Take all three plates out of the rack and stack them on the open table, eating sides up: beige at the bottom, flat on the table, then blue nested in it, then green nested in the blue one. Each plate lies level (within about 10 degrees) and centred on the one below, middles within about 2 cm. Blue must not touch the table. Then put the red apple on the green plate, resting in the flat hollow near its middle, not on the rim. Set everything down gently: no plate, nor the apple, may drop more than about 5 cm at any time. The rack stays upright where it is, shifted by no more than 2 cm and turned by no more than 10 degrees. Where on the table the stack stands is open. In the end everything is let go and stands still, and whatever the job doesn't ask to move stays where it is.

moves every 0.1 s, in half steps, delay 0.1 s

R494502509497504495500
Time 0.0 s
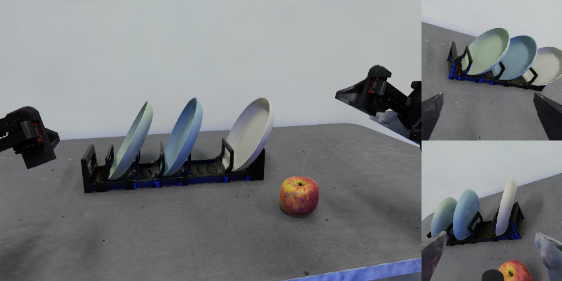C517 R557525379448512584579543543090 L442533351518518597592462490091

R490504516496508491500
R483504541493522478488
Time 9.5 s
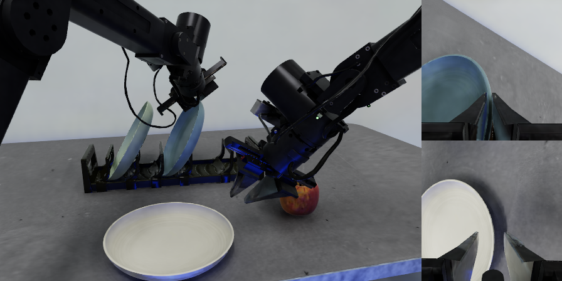C517 R514561374444578529583550524026 L493533441509550586579444524006

R609478524497496493500 L515426499
R615476526497496493500 L518416484
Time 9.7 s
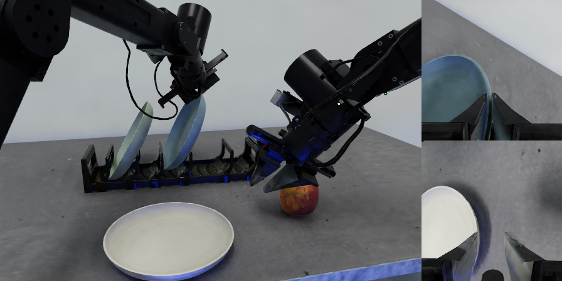C517 R523558377445578529584550523026 L494528441510550586579443524006

R616472524497494493500 L521422470
R612468523499492496500 L521448462497498505496
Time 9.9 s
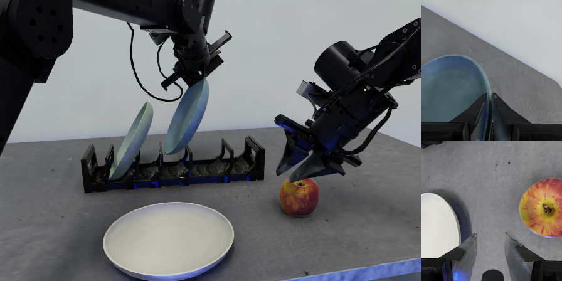C517 R534555381447579530585549521026 L497520440510549587579443523006

R610468521498492498500 L517460461499498506496
R603472517497490497500 L517486451497498516496
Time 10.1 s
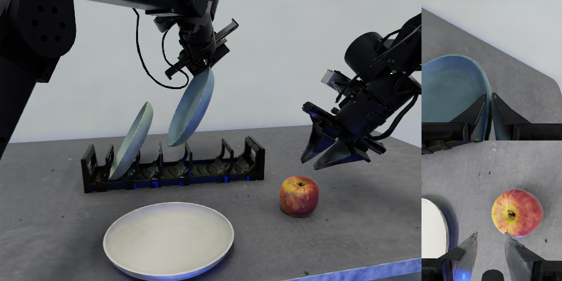C517 R545551385447579531585549521026 L499515437509550586580445523006

R597472516497490497500 L521500441497498522496
R578478509496490499500 L528522420495498534496
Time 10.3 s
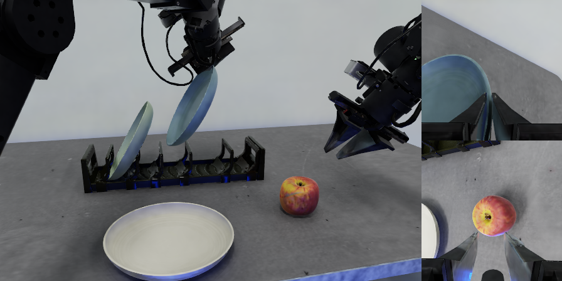C517 R556547388447579531585548521026 L501515432506551586583449524006

R560482505498492502500 L529540406493500541496
R535488498498492502500 L522552400494498546496
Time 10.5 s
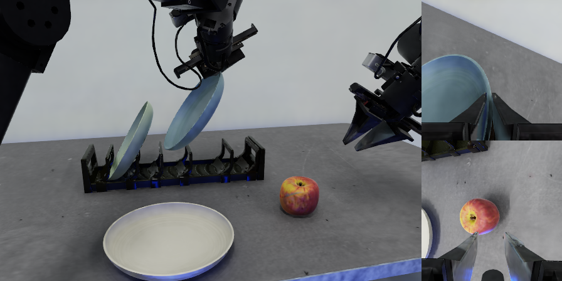C517 R564545391448580530585548522026 L505518424501554584588460525006

R521492497498494502500 L516554403495498548496
R508498494496496501500 L504558407495496548496
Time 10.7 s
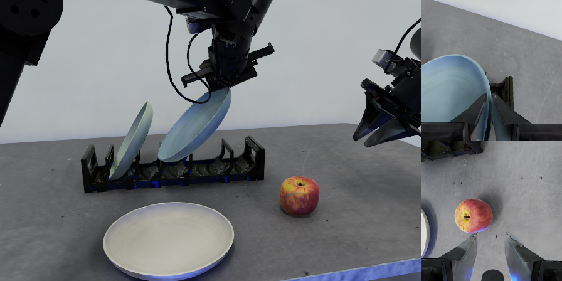C517 R567544391447580530585548523026 L508525414494556583593474525006

R500500492 L498562407495496548496
R496500491 L491568410495496548496
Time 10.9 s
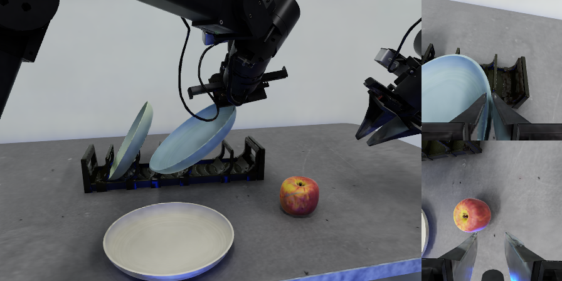C517 R568543391447580529585548523026 L510532405485557581596490525006

R497502493 L489570413496496546496
R497502493 L482574416496496544496
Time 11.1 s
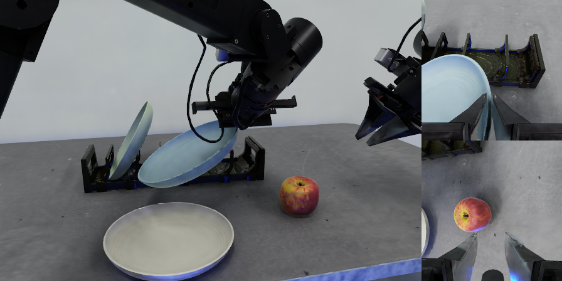C517 R568543391447580529585548523026 L510539396477556580597505524005

R497502493 L477580419496496546496
R497500495 L476578425496496544496
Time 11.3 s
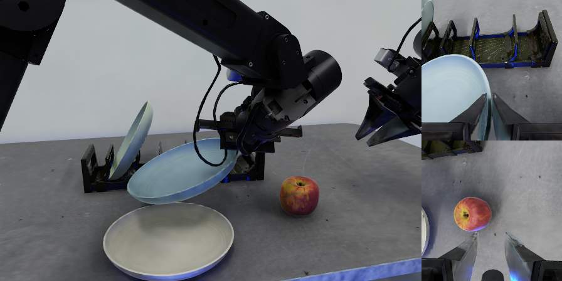C517 R568543391447580529585548523026 L509547388470554579595519523005

R498500498 L476572431499496541496
L478554444500496535496
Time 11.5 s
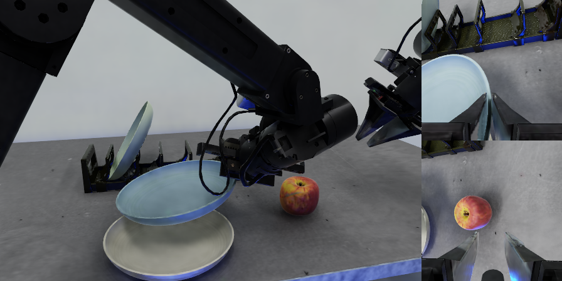C517 R568543391447580528585548523026 L508556381463552577592532523005

L480542452502498529496
L482522469501498521496
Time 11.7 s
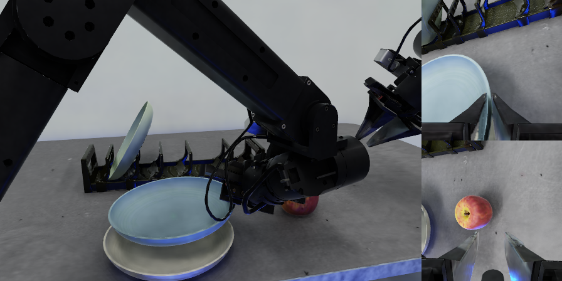C517 R568543391447580528584548523026 L507562375458549576588541523005

L485510482503498515496
L487498493504500511496
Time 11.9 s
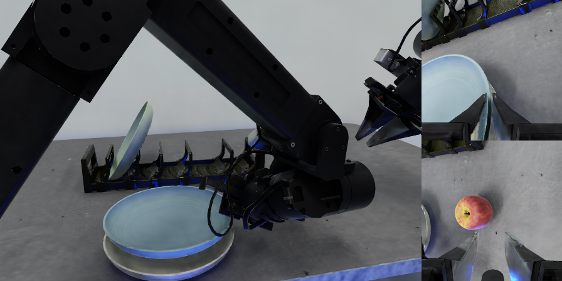C517 R568543391447580528584548523026 L506565372455548576586545522005

L492490498505500507496
L494488501505500505496
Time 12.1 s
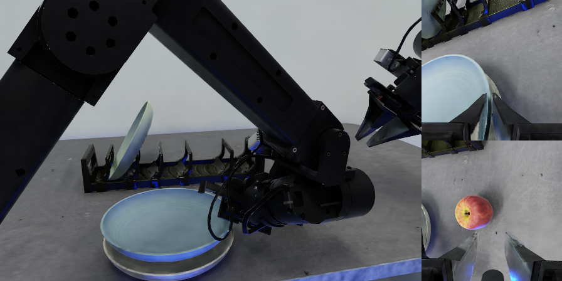C517 R568543391446580528584548523026 L506566372454547575586546523005

L492488500505500505496
L492488500505500507496
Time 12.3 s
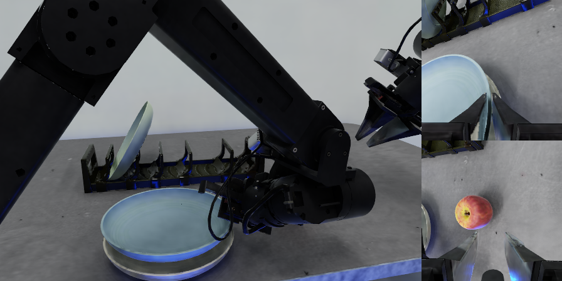C517 R568543391446580528584548523026 L506566372454547576586546523005

L494488501505500507496
L496492499
